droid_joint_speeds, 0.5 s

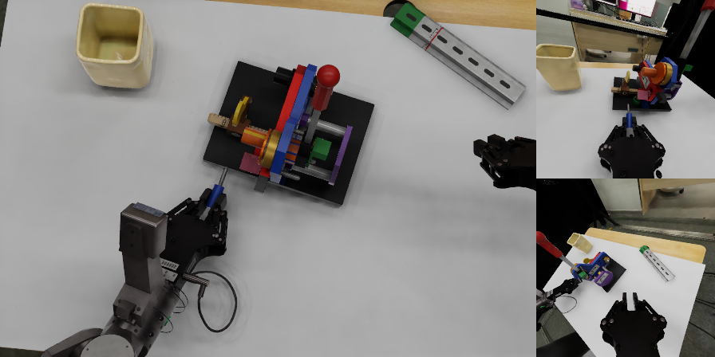R joints 76 81 -112 -110 89 16 6, 401 -232 172, 45 55 -71, 46 -82 -35, 14. L joints 12 36 56 -98 -35 -15 30, 330 82 44, 85 -34 -40, -27 -94 23, 12. Camera 149 -7 1087, 20 2 -98, 10 -99 0

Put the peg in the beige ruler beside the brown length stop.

[0.00, 0.00, 0.00, 0.00, 0.00, 0.00, 0.00, 0.80, -0.12, -0.16, 0.00, 0.03, 0.13, 0.42, 0.24, 1.00]
